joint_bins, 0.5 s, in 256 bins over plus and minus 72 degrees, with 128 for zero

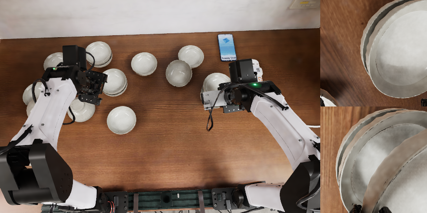R joints 6 90 63 -43 0 -91, 350 -213 112, 35 4 -94, 93 12 35, 11. L joints 1 100 78 -49 7 -71, 394 241 134, 31 -12 -94, 89 -30 34, 65. Camera 66 24 793, 36 0 -93, -4 -100 -1

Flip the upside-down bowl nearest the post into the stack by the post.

128 128 127 129 128 128 0 128 128 128 128 128 128 174
